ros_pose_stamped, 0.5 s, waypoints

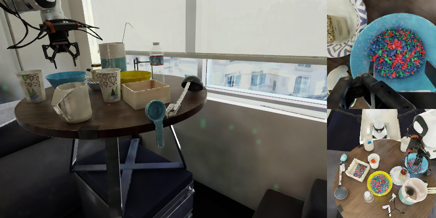R 535 273 104, 0 -8 -100, -90 43 -3, 76. Camera 55 -603 234, 76 54 -36, 57 -82 -3
pose: {position: {x: 0.5350, y: 0.2734, z: 0.1035}, orientation: {x: 0.535, y: -0.844, z: 0.035, w: 0.022}}
gripper: {position: 0.0761}

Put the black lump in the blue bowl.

pose: {position: {x: 0.5697, y: 0.3540, z: 0.0845}, orientation: {x: 0.526, y: -0.849, z: 0.022, w: 0.036}}
gripper: {position: 0.0801}
